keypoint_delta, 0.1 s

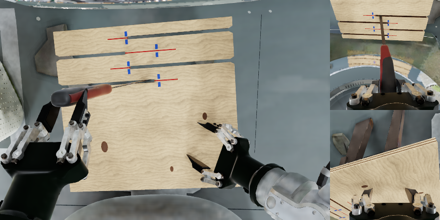R -31 732 -160, -64 74 20, -29 1 -96, 65. L -174 471 -51, 4 76 65, -99 12 -7, 31. Camera 954, -12 98 -14, 99 12 0

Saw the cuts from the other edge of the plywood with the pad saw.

R504504499503504495505504503 L517533500532497502471504498
